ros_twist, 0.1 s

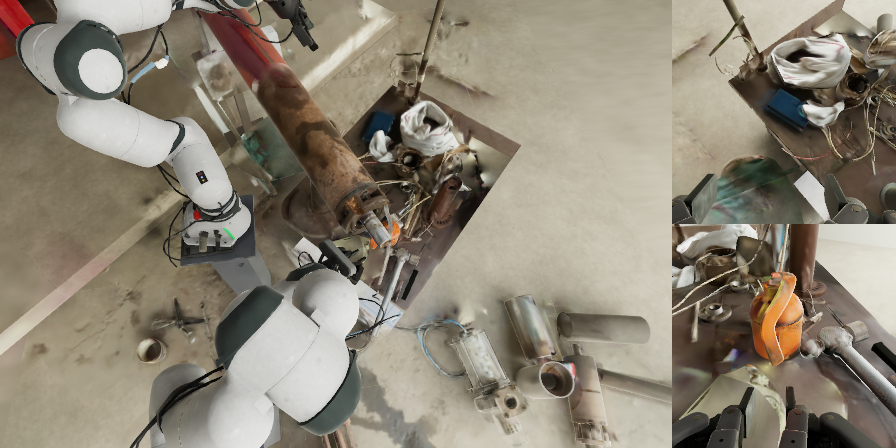R 400 116 51, 72 47 -51, 55 -84 0, 29. L 339 662 405, 49 1 -87, 3 -100 0, 89. Camera 273 -294 1137, 6 44 -90, 99 -14 0

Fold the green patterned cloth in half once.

right_twist: {linear: {x: -0.103, y: -0.002, z: 0.069}, angular: {x: -0.23, y: 0.43, z: -0.15}}
right_gripper: {position: 0.036}
left_twist: {linear: {x: 0.000, y: 0.000, z: 0.000}, angular: {x: 0.00, y: 0.00, z: 0.00}}
left_gripper: {position: 0.089}
